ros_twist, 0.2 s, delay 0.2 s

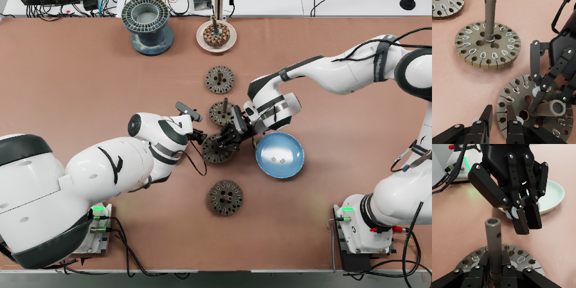R 265 19 57, -27 82 -51, 96 23 -15, 18. L 301 78 73, 25 -53 -81, -65 -71 26, 21. Camera -93 25 1043, 34 0 -94, 0 -100 0

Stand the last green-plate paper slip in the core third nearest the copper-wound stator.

right_twist: {linear: {x: 0.000, y: 0.000, z: 0.000}, angular: {x: 0.00, y: 0.00, z: 0.00}}
right_gripper: {position: 0.000}
left_twist: {linear: {x: 0.016, y: 0.093, z: 0.048}, angular: {x: 0.24, y: 0.29, z: -0.57}}
left_gripper: {position: 0.032}
